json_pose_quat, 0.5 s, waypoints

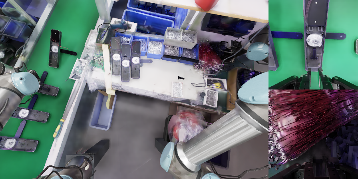R 679 -645 15, 2 6 -100, 98 -21 1, 24. L 461 520 117, -1 -2 -100, 97 -23 -1, 18. Camera 283 8 746, 24 -3 -97, -2 -100 2
{"right": {"position": [0.679, -0.645, 0.015], "rotation": [0.019, -0.776, -0.629, -0.028], "gripper": 0.024}, "left": {"position": [0.461, 0.520, 0.117], "rotation": [0.004, 0.783, 0.622, -0.009], "gripper": 0.018}}

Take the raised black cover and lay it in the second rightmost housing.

{"right": {"position": [0.673, -0.646, 0.046], "rotation": [-0.027, -0.775, -0.628, -0.062], "gripper": 0.000}}
